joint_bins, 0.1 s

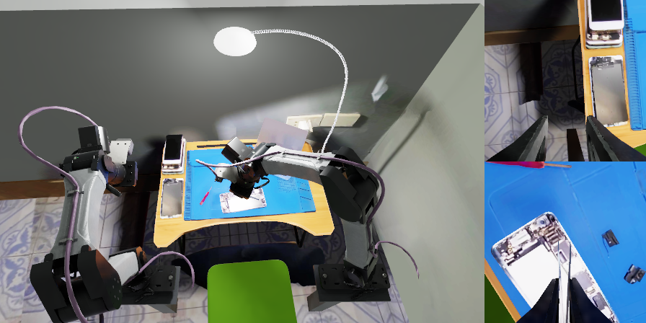R joints 50 116 82 -42 -5 -19, 269 29 53, 10 25 -96, 94 -35 1, 7. L joints 14 63 54 -56 8 12, 252 350 177, 45 -3 -89, -1 -100 2, 30. Camera -179 45 891, 56 -3 -83, -2 -100 3

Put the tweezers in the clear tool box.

121 133 135 122 125 125 6 128 128 128 128 128 128 86
